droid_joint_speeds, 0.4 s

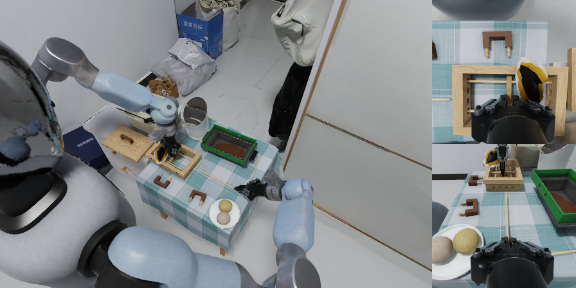R joints -21 44 -24 64 22 7 -67, 481 -171 20, 1 76 -65, 100 -1 0, 4. L joints -36 -62 101 -86 17 -27 46, 473 144 25, 0 1 -100, 1 100 1, 10. Camera -26 -387 1001, 53 33 -78, 52 -86 0

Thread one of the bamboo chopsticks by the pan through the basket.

[-0.01, 0.00, 0.00, 0.11, 0.00, -0.10, 0.06, 1.00, 0.00, 0.00, 0.00, 0.00, 0.00, 0.00, 0.00, 1.00]
